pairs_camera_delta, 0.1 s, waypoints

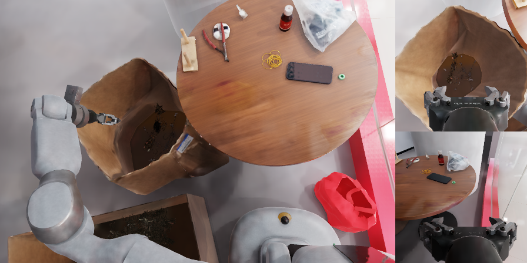R 680 97 755, -9 -58 81, 96 -28 -9, 102. L -337 -51 1048, 22 0 98, 96 20 -22, 87. Camera 1040, -16 -27 -95

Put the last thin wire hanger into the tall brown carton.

L: position x=+2 y=+2 z=-26 rotation rx=-3.9 ry=-0.7 rz=+0.9 grip=+14
